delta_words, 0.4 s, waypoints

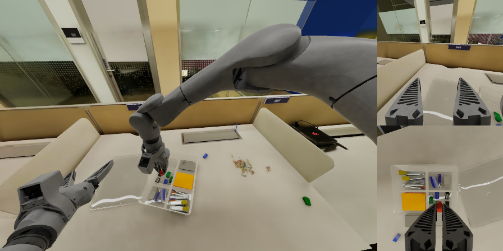R -139 526 284, 0 100 1, -98 0 19, 18. L -385 397 228, -33 39 86, 93 0 36, 119. Base. Camera 631, 0 62 78, 100 0 0

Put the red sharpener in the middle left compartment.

R left 9 down 3 near 3 tipaway 0 close 14 L right 0 tipaway 0 open 1 B500500500
